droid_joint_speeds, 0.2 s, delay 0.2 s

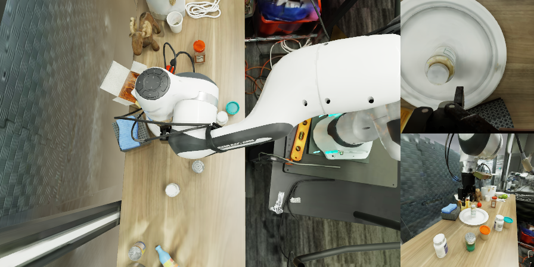R joints 25 18 -16 -111 8 130 -6, 613 110 140, 3 4 -100, -17 99 3, 74. Camera 473 254 932, 4 -17 -99, -98 -18 -1

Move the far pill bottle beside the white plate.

[0.15, 0.02, 0.09, 0.03, -0.04, 0.00, 0.26, 0.11]
